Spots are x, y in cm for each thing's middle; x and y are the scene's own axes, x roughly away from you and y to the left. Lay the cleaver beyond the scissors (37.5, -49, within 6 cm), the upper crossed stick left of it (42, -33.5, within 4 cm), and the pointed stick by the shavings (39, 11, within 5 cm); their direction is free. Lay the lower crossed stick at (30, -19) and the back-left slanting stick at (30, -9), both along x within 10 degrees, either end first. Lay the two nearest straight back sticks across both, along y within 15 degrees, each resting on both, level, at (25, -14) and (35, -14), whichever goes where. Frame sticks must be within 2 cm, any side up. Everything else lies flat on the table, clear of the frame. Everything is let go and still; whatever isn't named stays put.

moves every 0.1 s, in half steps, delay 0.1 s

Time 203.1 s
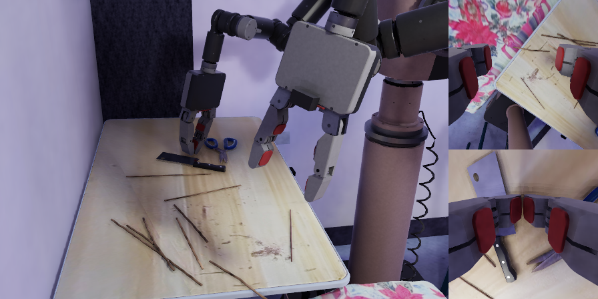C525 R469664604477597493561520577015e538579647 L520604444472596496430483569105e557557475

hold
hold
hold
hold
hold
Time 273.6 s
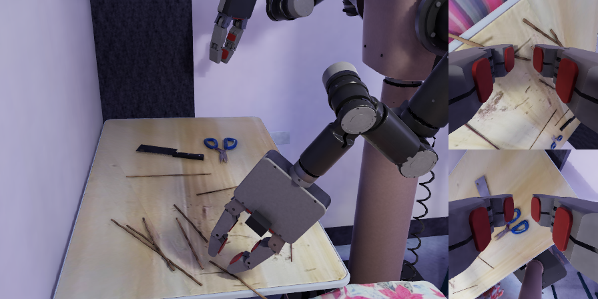C525 R492602651468595498557521579035e538557629 L494656458450583525426444538034e585602464

L500506500
L500504500
L500504498
L500506500
L500506500500500500505
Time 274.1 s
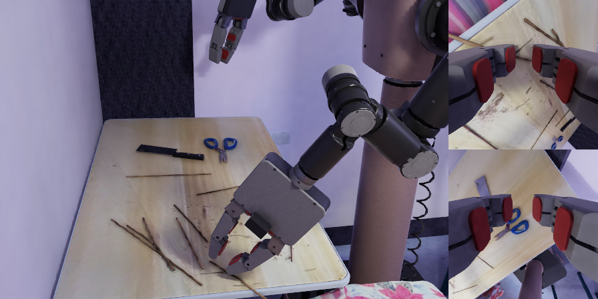C525 R492602651468595498557521579036e538557629 L494658458450583525426444538034e585603464

L500504500
L500504500
L500504500
L500504500
L500504498e507506491
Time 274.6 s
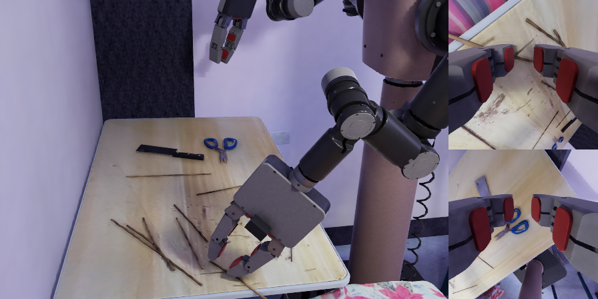C525 R492602651468595498557521579035e538557629 L494659458450583525426444538035e586603464

L500504498e507506491
L500504500500500500505
L500502500
L500504500
L500504500500500500505
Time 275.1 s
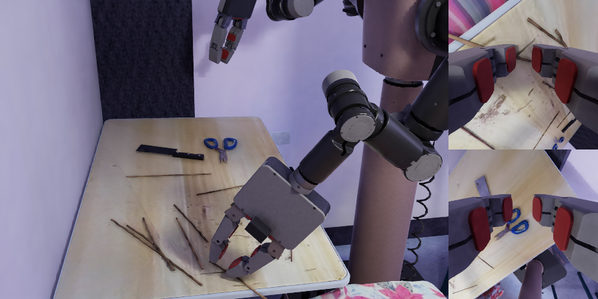C525 R492602651468595498557521579037e538557629 L494660458450583525426444538033e587604463

hold
hold
L500502500
L500504500
hold
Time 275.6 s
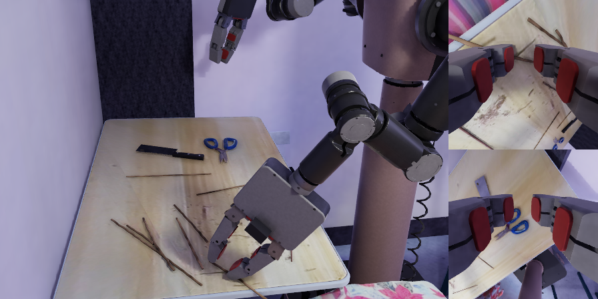C525 R492602651468595498557521579034e538557629 L494660458450583525426444538035e587604463

L500504500
L502502500500500500505
L502502498
L502504498
L502504500
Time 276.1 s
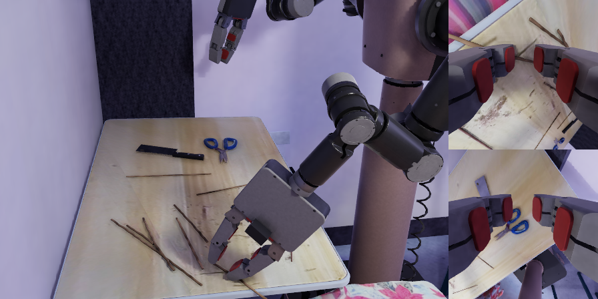C525 R492602651468595498557521579037e538557629 L494661458450583525426444538035e587604463

L502502498
L500500500
hold
hold
hold
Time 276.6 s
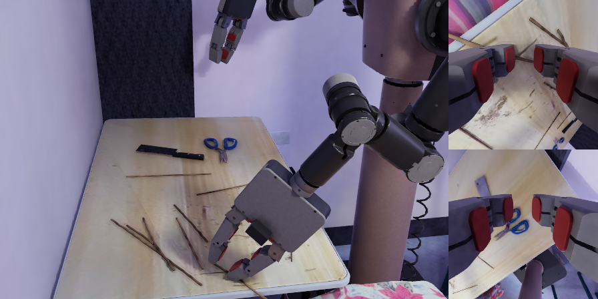C525 R492602651468595498557521579034e538557629 L494661458450583526426444538035e588604463

hold
hold
hold
hold
hold
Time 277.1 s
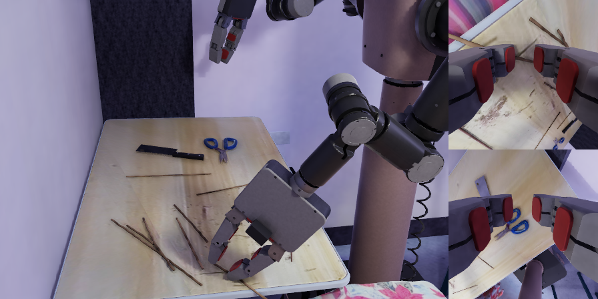C525 R492602651468595498557521579036e538557629 L494661458450583526426444538035e588604463

L502504498
L504508499
L504506499
hold
L503500492
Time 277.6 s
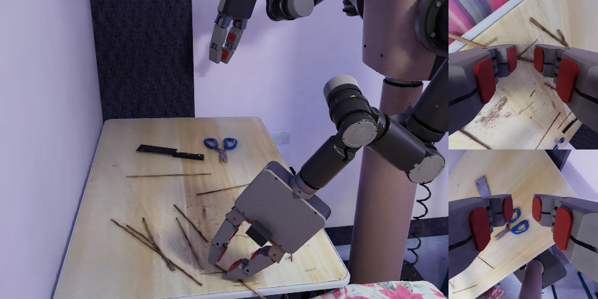C525 R492602651468595498557521579035e538557629 L494661458449582526427443538034e588605463

L506500483
L507502477
L507502473500496500500
L507500477
L504500480
